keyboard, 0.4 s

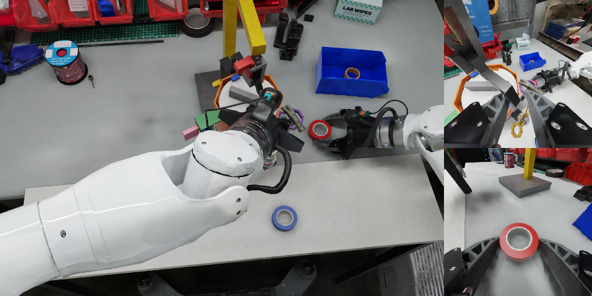R 255 888 484, -75 59 32, 40 1 92, 58. L 99 630 375, 33 64 69, 90 1 -44, 21. Camera 899, 0 90 44, 100 0 0

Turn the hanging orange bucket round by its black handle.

R> a4 r26 s35 q3 x40 L> a14 f2 i1 e2 l1
